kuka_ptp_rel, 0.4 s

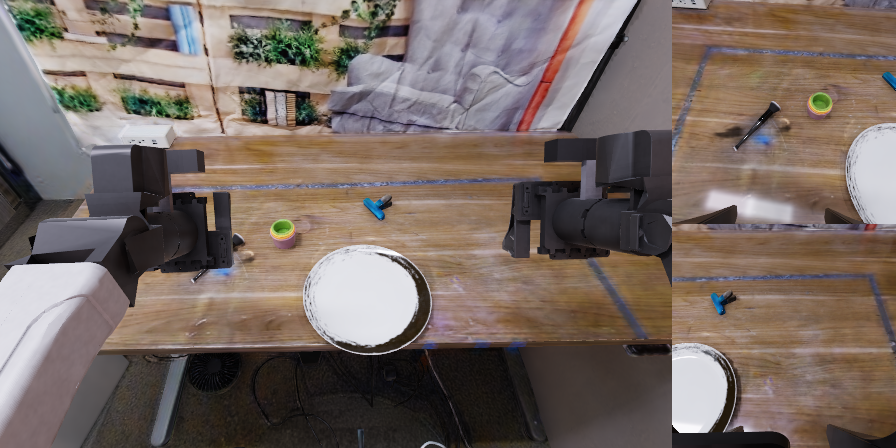R joints 1 72 72 -41 0 1, 339 -247 229, 75 1 -66, 0 -100 -2, 74. L joints 1 73 71 -40 1 -1, 342 251 224, 75 0 -66, 1 -100 2, 74. Camera -5 61 641, 70 -2 -71, -4 -100 0

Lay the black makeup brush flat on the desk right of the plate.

L: PTP_REL {A1 3.01, A2 4.21, A3 0.37, A4 2.86, A5 5.86, A6 5.34}
L: GRIP(62.3)
